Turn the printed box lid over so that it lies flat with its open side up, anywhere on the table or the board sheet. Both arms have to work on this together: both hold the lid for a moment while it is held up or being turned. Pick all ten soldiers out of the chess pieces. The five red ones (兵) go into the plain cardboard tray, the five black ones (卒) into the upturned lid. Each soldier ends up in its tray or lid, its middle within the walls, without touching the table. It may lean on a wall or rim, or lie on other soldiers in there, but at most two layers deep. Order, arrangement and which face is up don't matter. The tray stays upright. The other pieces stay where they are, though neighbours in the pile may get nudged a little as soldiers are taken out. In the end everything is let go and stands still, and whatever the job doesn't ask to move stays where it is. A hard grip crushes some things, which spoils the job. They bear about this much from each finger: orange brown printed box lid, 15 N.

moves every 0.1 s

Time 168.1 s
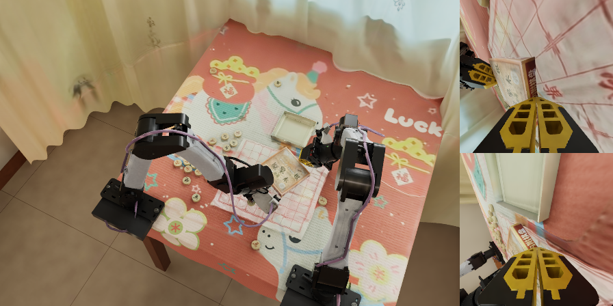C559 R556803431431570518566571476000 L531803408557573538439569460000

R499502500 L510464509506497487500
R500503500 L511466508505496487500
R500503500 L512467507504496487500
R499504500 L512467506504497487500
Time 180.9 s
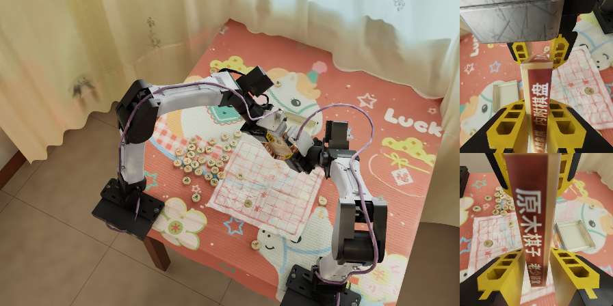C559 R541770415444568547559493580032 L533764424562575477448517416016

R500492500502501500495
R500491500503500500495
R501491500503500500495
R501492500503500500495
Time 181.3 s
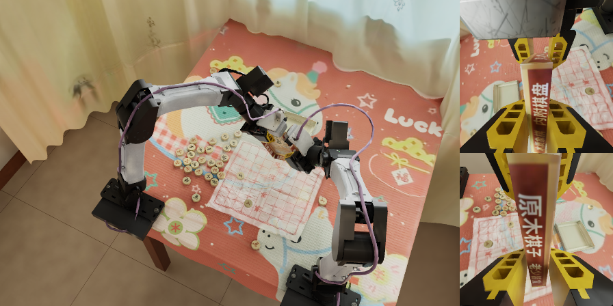C559 R541769415444567548559492580025 L534764424562575477448517416016

R500494500502500500495
R500497500501500500495
R500500500500500500495
R501500500500500500495
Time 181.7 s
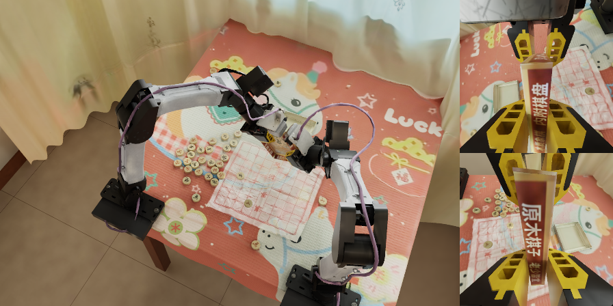C559 R541768415444567549559491580018 L534764424562575477448518417016

R500501500500500500495
R500500500500500501495
R499500499500500500495
R500500499500499500495
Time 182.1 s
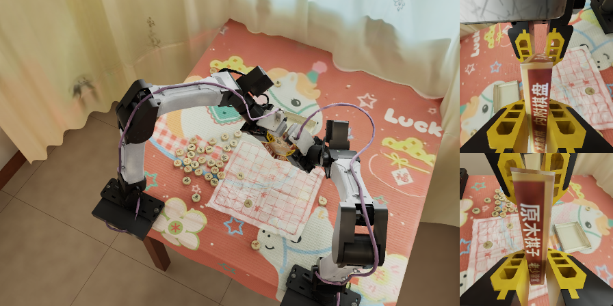C559 R541768415444567549560491580017 L534764424562575477448518417016

R499500499500499500507
hold
hold
hold
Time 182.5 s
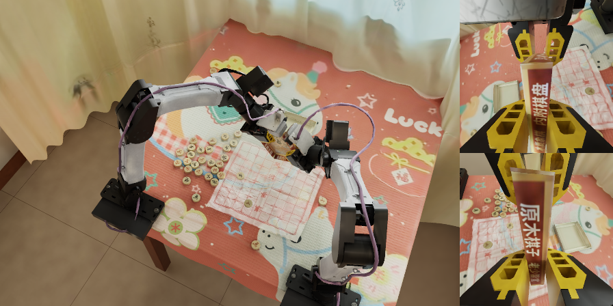C559 R541768415444567549560491580017 L534764424562575477448518417016

L496501498499500502540
L493503496499501503540
L484494498498502504522
L475485500498502505500
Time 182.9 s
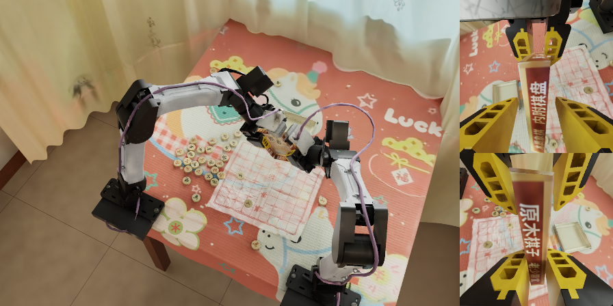C559 R541768415444567549560491580017 L533764423561576476447516417054

L469471505498500503500
L464461511498497501500
R497506492482507506500 L458455515498488500495
R495511484464513512500 L455454517497480500495
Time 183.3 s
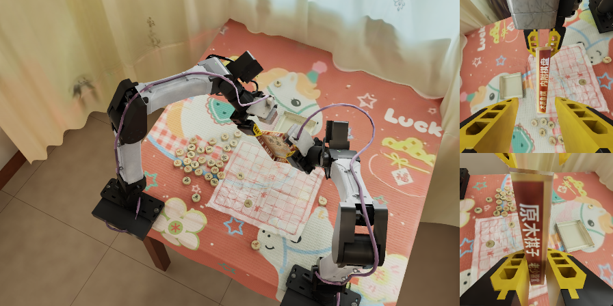C559 R541768414444569546561497579017 L524753429562576481452517414052

R494510485455517515500 L454470508494470502495
R493509488453518516500 L454487502491461506495
R492508488453518516500 L452506495489455509495
R491505488453517515500 L454514496488451509495
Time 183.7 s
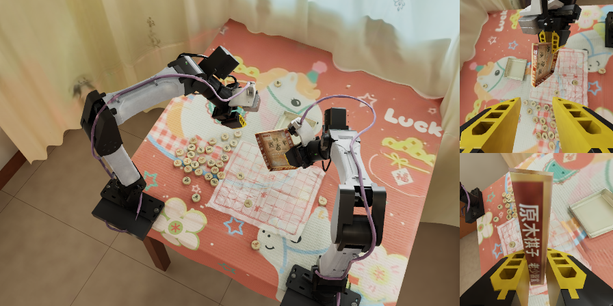C559 R540770413440576526570535562017 L510747429564577498484511402045

R491505489454517515500 L457517497489449508495
R491506489454517515500 L458516500491448506495
R492510491455517515500 L458519501492447505495
R493511494457517514500 L456522501492447505495
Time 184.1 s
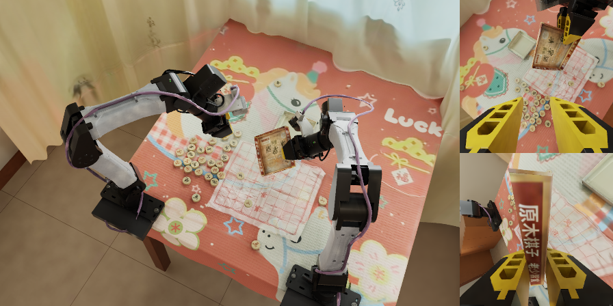C559 R538772414432573506571563532017 L498751424555582518528503404038

R496516499465514512500 L455528500492447505495
R499519503472512510500 L453533500492447505500
R499523501480508507500 L451538498491447506500
R498527498486506504500 L449540497491447507500
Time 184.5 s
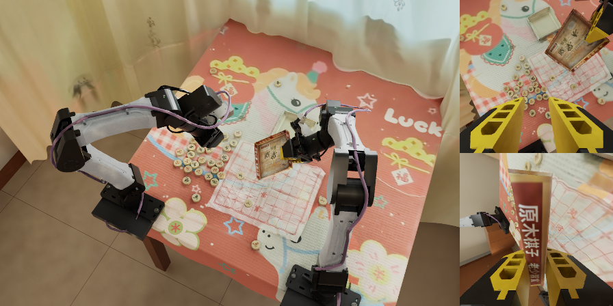C559 R538778416427568496567573508017 L488759420540586532567497426035

R498526496490504503500 L453538496493454508500
R499527496492503502500 L456537495495460509500
R498526498494502500517 L466526498498472507500
R496524498495502498517 L475516501501482505500
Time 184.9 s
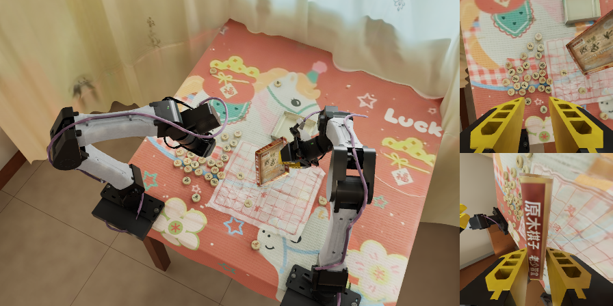C559 R537784415426567495567574504028 L480768417524590536587496451035

R500525499496502493511 L482508504502489504500
R506527501497501489500 L484506504502493504500
R513533501498501483500 L485506503502495505500
R520539501498502480500 L485506503502496505500
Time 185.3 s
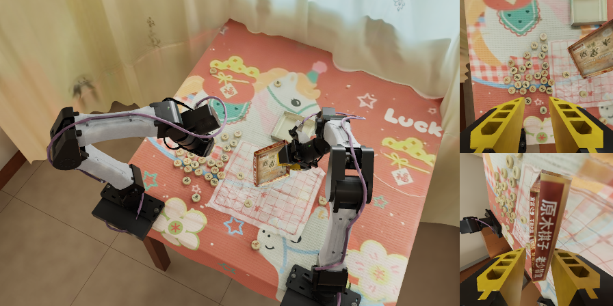C559 R539789416432573496573569504033 L479768418521590538590497457035

R520542497496502478500 L487505502502497504500
R519540497496502478500 L491504502501498503500
R515534496496501480500 L495501501
R512529495496500482500
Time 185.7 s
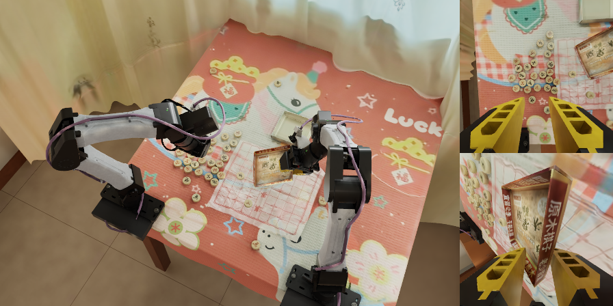C559 R542798415445583496583555504033 L476769418518590539591500459035

R514522494496500486500
R516516494496499489500
R520512490493500492500
R523508485490500494500
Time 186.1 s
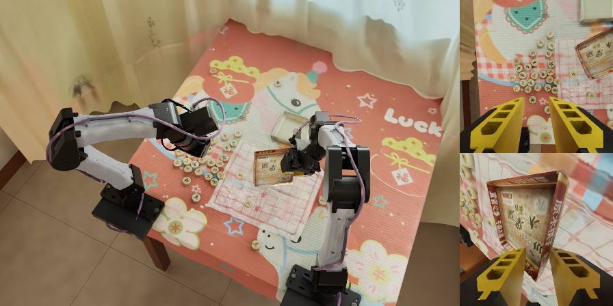C559 R545800414451587495587549504033 L476769418517590539591501459035

R526492488491501494500
R527476494493502494500
R530459491497505491500
R534447484500508488500
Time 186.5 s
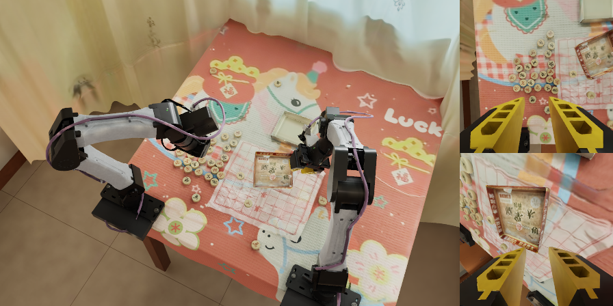C559 R552793414455589495589545500033 L476769418517590539591501459035

R538441462501512484500
R539440448502516482500
R540447438501519480500
R541454437500520479500
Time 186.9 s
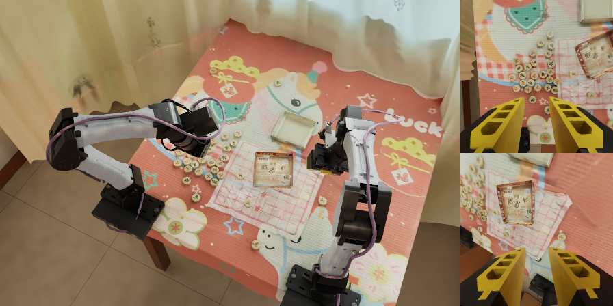C559 R563771401469594511594532491033 L476769418517590539591501459035

R544462438501522478500
R545469436502523478500
R545476433502524478500
R544479434503523479500
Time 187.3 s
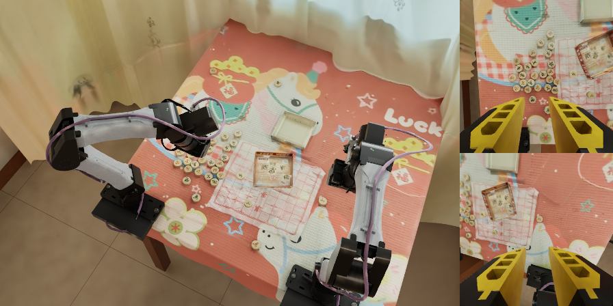C559 R576758383491596525595516472033 L476769418517590539591501459035

R540484443502522482500
R536487451502520484500
R524495469499514489500
R515501483496508493500
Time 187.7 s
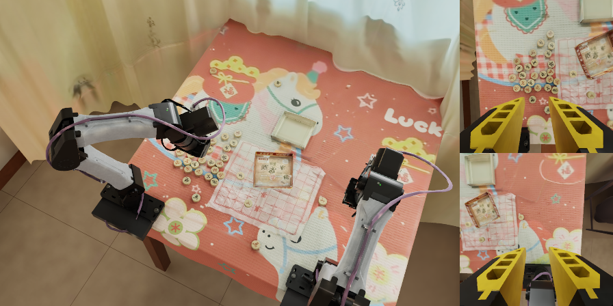C559 R584752369509594533589507456033 L476769418517590539591501459035

R509504493495504496500
R508505497495503497500
R507504497496503498500
R507504497496502498500
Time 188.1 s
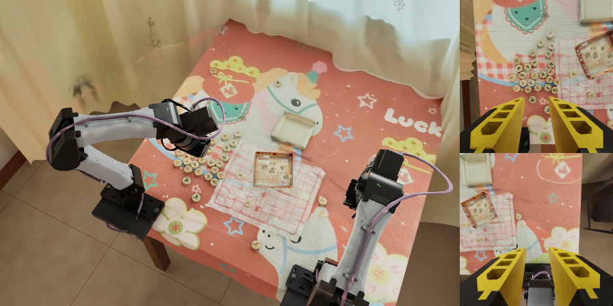C559 R585752368510594532589506455033 L476769418517590539591501459035

R506503497497502498500
R504502498
R502501499
hold
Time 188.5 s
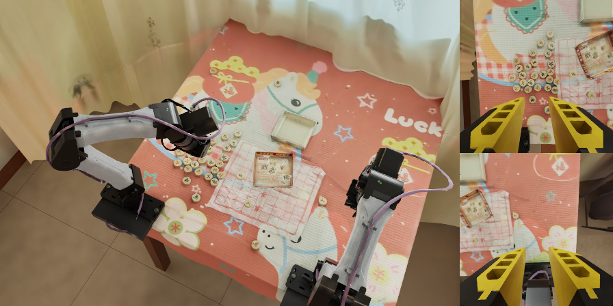C559 R587753368512595528589503454033 L476769418517590539591501459035

hold
hold
hold
L509506507497501499510
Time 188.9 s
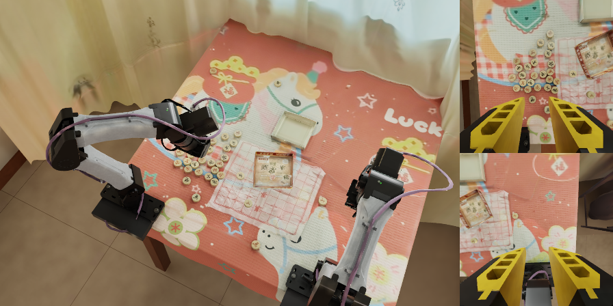C559 R587753368512595528589503454033 L476769418517591539591500458037

L517512515493502498510
L520520527490500499506
L522524533489499499500
L524527539488498499500
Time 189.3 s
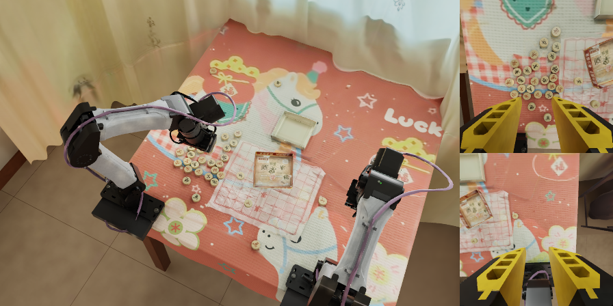C559 R587753368512595528588503454033 L478776425513594531593500462044

L525530544487496499500
L524532545487496499500
L522533542487496500500
L520529536489497499500
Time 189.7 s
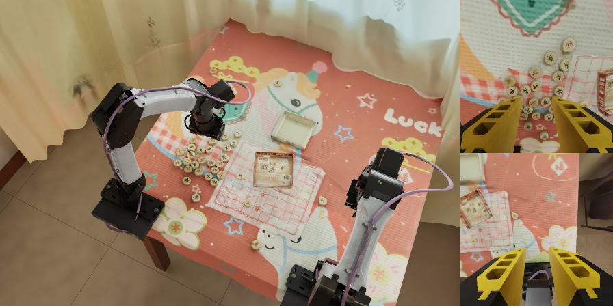C559 R587753368512595528588503453033 L484789441507599515596498471044

L517525532491497500500
L511514520495498499500
L506506510
L502500502
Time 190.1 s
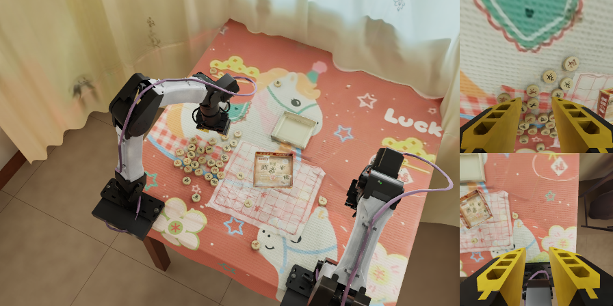C559 R587753368512595528588503453033 L488795447507599510596496474044

hold
hold
hold
hold
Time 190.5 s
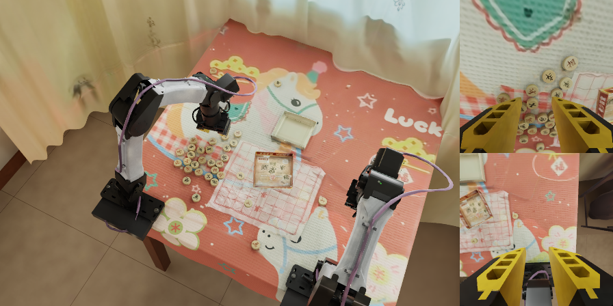C559 R587753368512595528588503453033 L488795447507599510596496473044

hold
hold
hold
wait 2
L497509499498499503500
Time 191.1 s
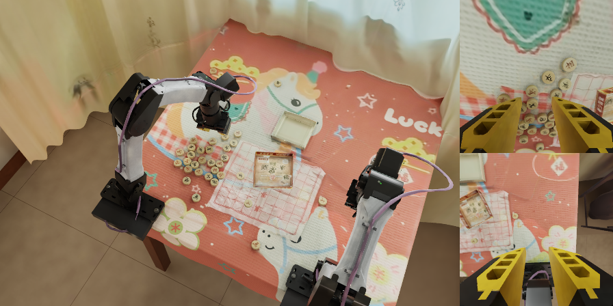C559 R587753368512595528588503453033 L488794448508599510596495474044

L493517498497499506500
L492524496495499508500
L491526495495499508500
L492521495496499507500
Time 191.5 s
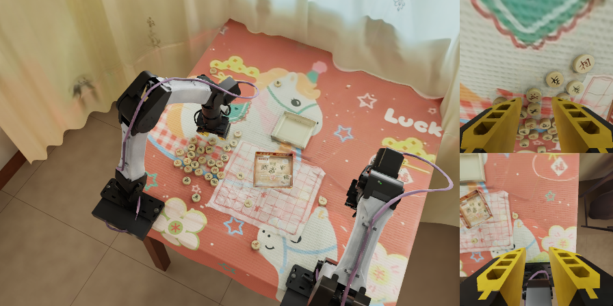C559 R587753368512595528588503453033 L487801446502600504597499474044

L493516496497499506500
L495510498498499504500
L496506499499499503500
L497503499
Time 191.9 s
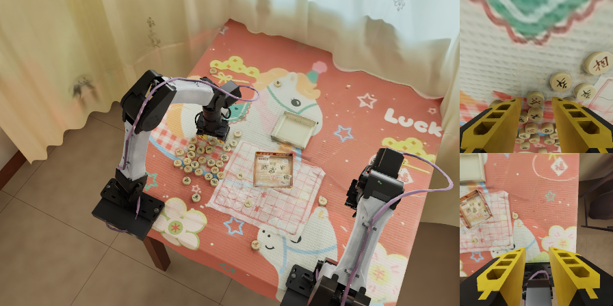C559 R587753368512595528588503453033 L486804446499600502597501474044

L497501500
L497501500
L497501500
L497501499
L497501499
L497501499
L498501499
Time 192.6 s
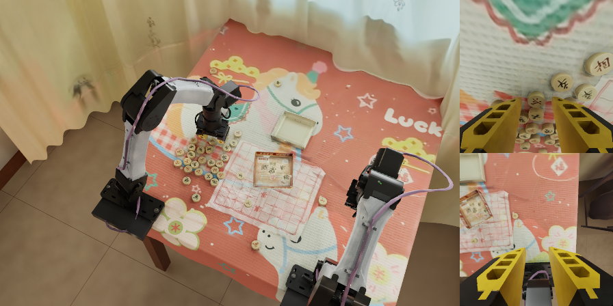C559 R587753368512595528588503453033 L486804446498600502597502474044

L498501499
hold
hold
hold
L500500499500500500474
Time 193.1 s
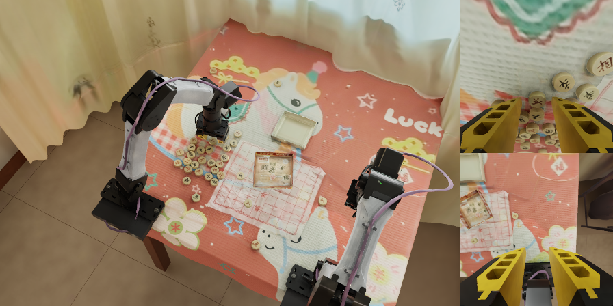C559 R587753368512595528588503453033 L486804446498600502597503475044

L500500499500500500474
L500500499500500500486
L500500499500500500494
L500500499500500500494
L500500499500501500494
L496489496498501502504
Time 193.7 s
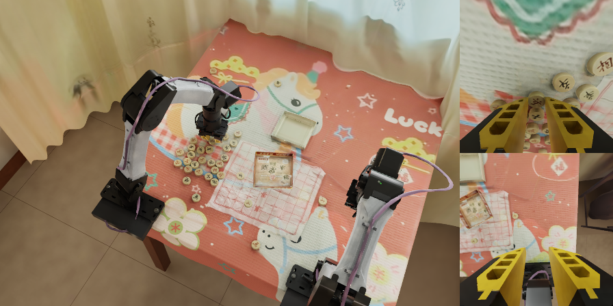C559 R587753368512595528588503453033 L485804446497600502597503475024

L492477492496501504500
L506463500500504500500
L523452511506508494500
L546453515511517488500
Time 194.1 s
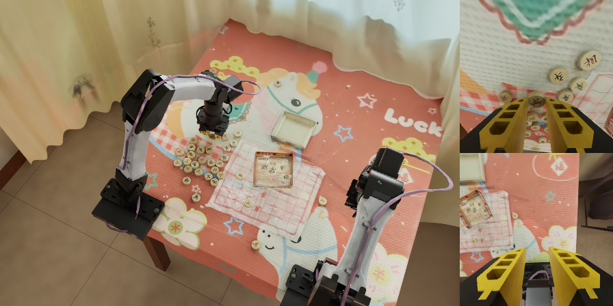C559 R587753368512595528588503453033 L488797447497600502596504473024

L561458514514526485500
L575466511515533483500
L583472513516536483500
L591480517517537482500
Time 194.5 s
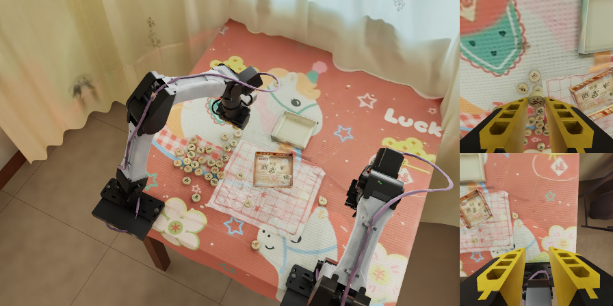C559 R587753368512595528588503453033 L508786450514598514584496446024

L595486517517538481500
L596490515517539480500
L597490514517539480500
L597490515517537479500
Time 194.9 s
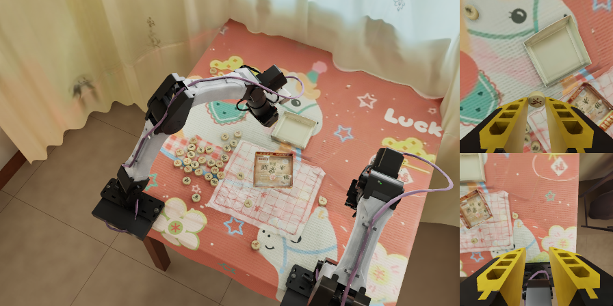C559 R587753368512595528588503453033 L534787456533592520560496420024

L597491516517534478500
L582504513514527481500
L569517511511521484500
L547527504506514490500
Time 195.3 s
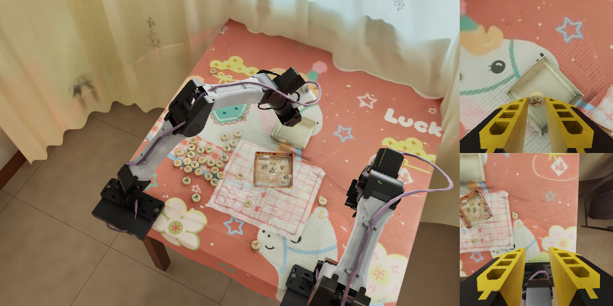C559 R587753368512595528588503453033 L554794461547586520540499409024

L533531501503510493500
L525517499502507493500
L524502500503506492500
L523492500503505491500
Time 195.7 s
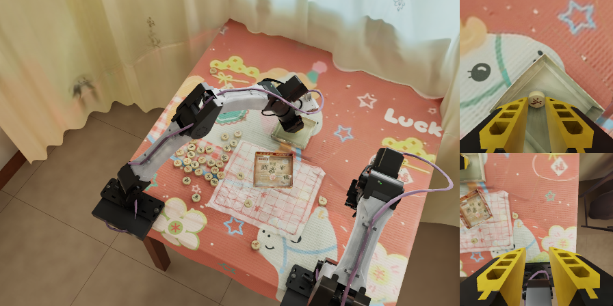C559 R587753368512595528588503453033 L557803462548586519538500407024

L520493499502505492500
L519493498502505493500
L518493498502505493500
L518493498502505493500
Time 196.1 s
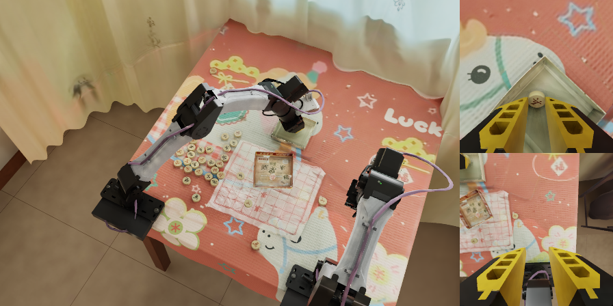C559 R587753368512595528588503453033 L558803462548585519537500407024

L517493497502505493500
L515493497502504494500
L511493498501503496500
L506495500501502497500
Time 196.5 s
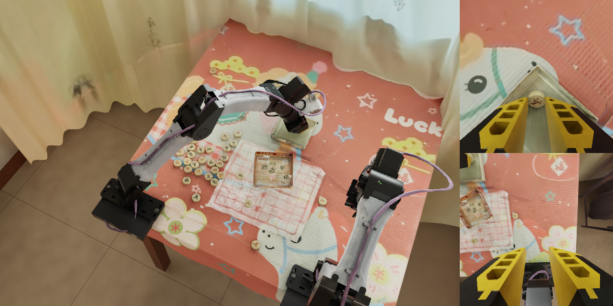C559 R587753368512595528588503453033 L562801461553583518533499406024

L502498502
L499501501
L497502500
L497502500
L497503500
L497502499
L497502499
L497502499
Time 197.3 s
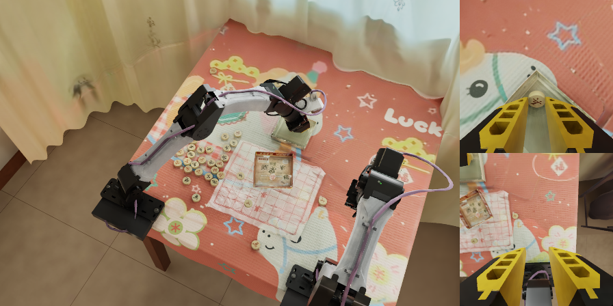C559 R587753368512595528588503453034 L563801461555582518532499405024

L497502499
L498501499
hold
hold
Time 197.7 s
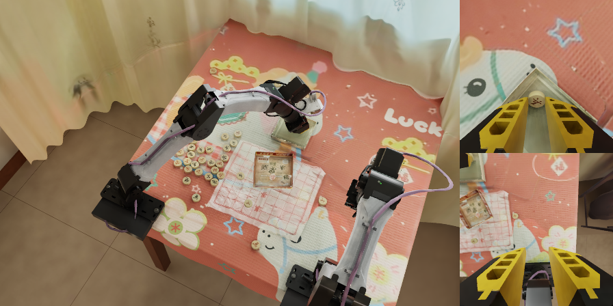C559 R587753368512595528588503453034 L563802461554582518532499405024

hold
L500499501500499500514
L500498501500499500510
L500499501500499500506
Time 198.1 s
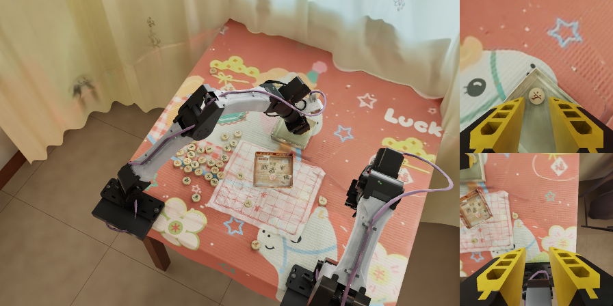C559 R587753368512595528588503453034 L563802461554582518532499405035

L500499501
hold
hold
L494487498499499502500
L489476496499499503500
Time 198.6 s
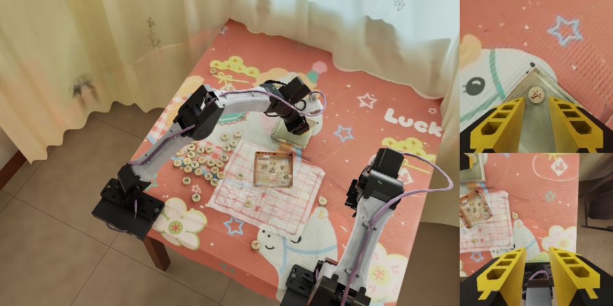C559 R587753368512595528588503453034 L561802460553583517533499405035

L478460495498497503510
L471442495498494501510
L453442490497488504506
L438454487495483508500
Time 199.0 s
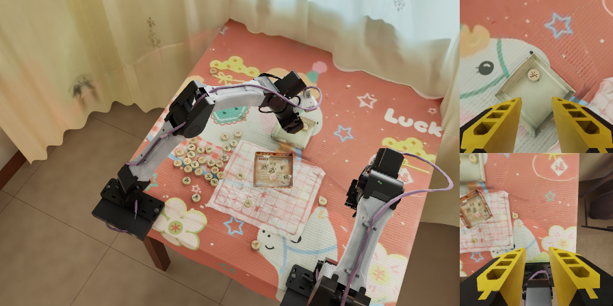C559 R587753368512595528588503453034 L552791456547587516537497407044

L423477484492480513500
L416496483490478516500
L413509482489478517500
L414511482490478517500
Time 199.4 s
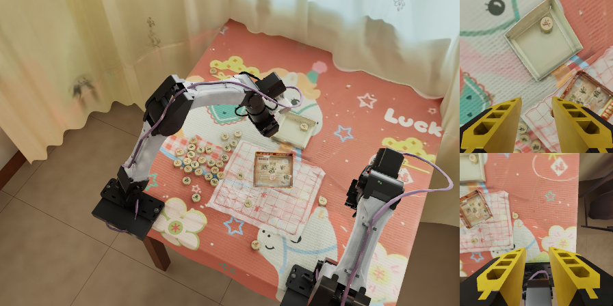C559 R587753368512595528588503453034 L527790448529595514555495416044

L421510483491480515500
L427508484492481514500
L438507487494484511500
L445506489495487510500
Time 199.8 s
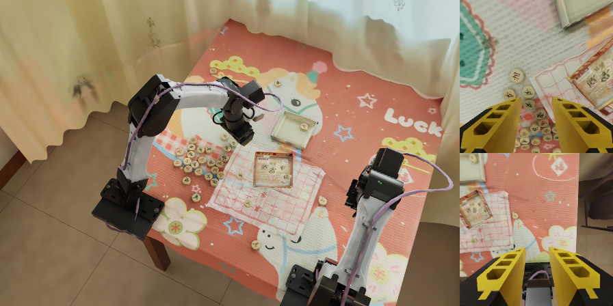C559 R587753368512595528588503453034 L505795442513599508568497427044

L465501494498491506500
L481497499499495503500
L492494501501497501500
L493494502
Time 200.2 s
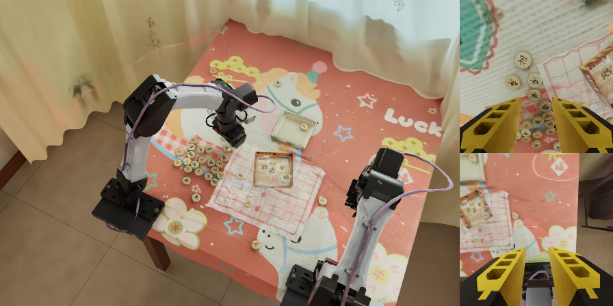C559 R587753368512595528588503453034 L500796441509599507572498430044

L493494502
L493494502
L494495502
L495497500
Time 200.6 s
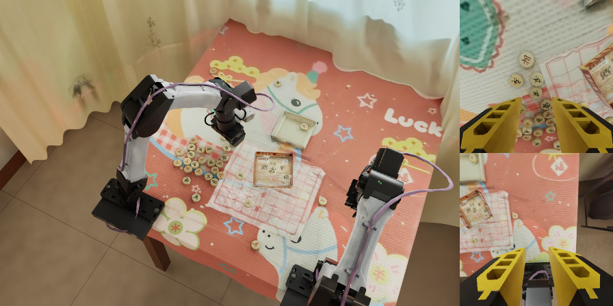C559 R587753368512595528588503453034 L499795441510599508573498431044

L497500499
L498501499
hold
hold
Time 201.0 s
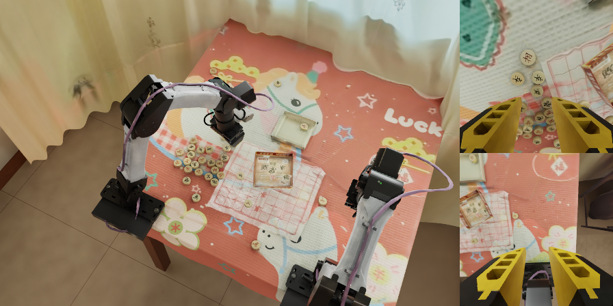C559 R587753368512595528588503453034 L499794441509599508573499432044

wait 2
L501508498498500501500
L501516496496501502500
L499523495494501504500
L497530494493501507500
L496531494493501507500
L496526495494501506500
